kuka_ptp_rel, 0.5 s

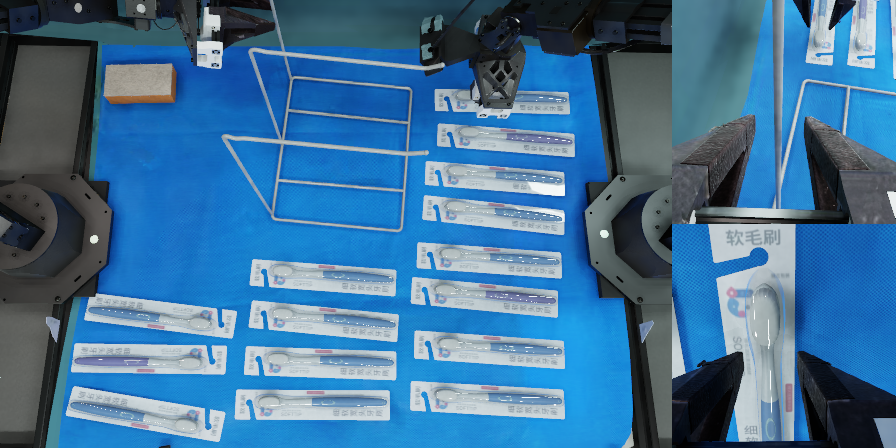R joints -43 11 27 -3 52 -39, 245 -220 25, 2 -4 -100, 100 -4 2, 30. L joints 58 3 38 77 -53 -50, 273 115 181, 8 -97 -25, -100 -8 0, 27. Camera -162 28 768, 24 -1 -97, 0 -100 1

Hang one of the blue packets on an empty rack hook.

R: PTP_REL {A1 0.08, A2 0.90, A3 0.01, A4 -0.13, A5 -0.86, A6 0.22}
R: GRIP(25.3)
L: PTP_REL {A1 -1.01, A2 0.99, A3 -0.89, A4 -0.90, A5 0.71, A6 0.36}
L: GRIP(25.7)
